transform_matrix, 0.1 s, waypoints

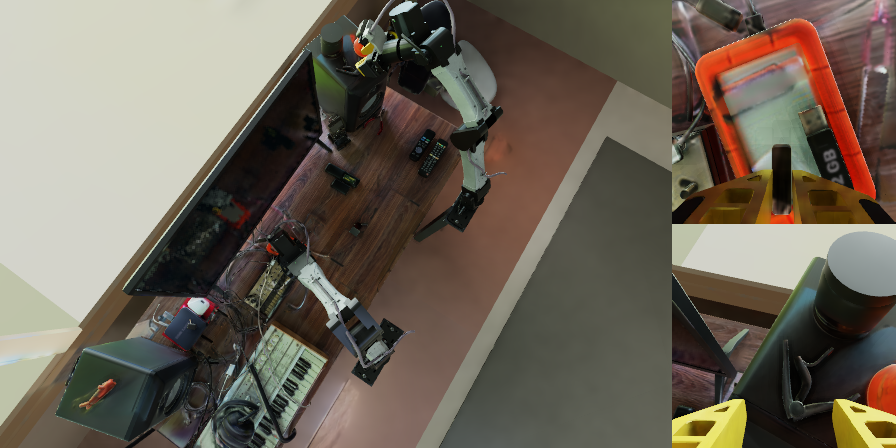R 523 -362 371, 76 18 -62, 25 -97 3, 41. L 438 197 60, 39 -8 -92, -24 -97 -2, 8. Camera 221 236 1251, 11 -17 -98, -83 -55 0
right matrix: 0.596 0.249 0.764 0.523 0.177 -0.968 0.177 -0.362 0.783 0.030 -0.621 0.371; gripper: 0.041
left matrix: 0.887 -0.238 0.395 0.438 -0.224 -0.971 -0.082 0.197 0.403 -0.015 -0.915 0.060; gripper: 0.008

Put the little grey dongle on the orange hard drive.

right matrix: 0.606 0.241 0.758 0.523 0.172 -0.970 0.171 -0.361 0.777 0.027 -0.629 0.371; gripper: 0.042
left matrix: 0.908 -0.230 0.350 0.432 -0.217 -0.973 -0.076 0.200 0.358 -0.007 -0.934 0.037; gripper: 0.000
